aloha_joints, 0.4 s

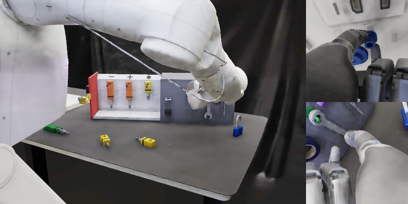R joints 35 -76 38 79 124 -43 -24, 490 -408 114, 96 -2 -30, 1 -100 9, 20, tips -42 -85 195, -38 -109 193, -23 -77 97, -3 -80 91, 15 -86 82. L joints 106 -54 -65 75 -62 -9 -16, 483 474 42, -3 6 -100, 87 48 0, 16, tips -40 86 194, -39 110 195, -20 77 100, 0 78 93, 19 82 85. Camera -416 -695 397, 84 46 -29, 48 -87 0
[1.849, -0.945, -1.139, 1.300, -1.081, -0.159, -0.271, 0.16, -0.040, 0.086, 0.194, -0.039, 0.110, 0.195, -0.020, 0.077, 0.100, 0.000, 0.078, 0.093, 0.019, 0.082, 0.085, 0.604, -1.318, 0.661, 1.376, 2.166, -0.745, -0.412, 0.21, -0.042, -0.085, 0.195, -0.038, -0.109, 0.193, -0.023, -0.077, 0.097, -0.003, -0.080, 0.091, 0.015, -0.086, 0.082]

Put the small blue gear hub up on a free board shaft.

[1.838, -0.939, -1.137, 1.293, -1.075, -0.164, -0.268, 0.00, -0.040, 0.086, 0.195, -0.039, 0.110, 0.195, -0.020, 0.077, 0.100, 0.000, 0.078, 0.093, 0.019, 0.082, 0.085, 0.604, -1.318, 0.661, 1.376, 2.166, -0.745, -0.412, 0.24, -0.042, -0.086, 0.194, -0.038, -0.108, 0.192, -0.023, -0.077, 0.098, -0.003, -0.080, 0.091, 0.015, -0.087, 0.082]
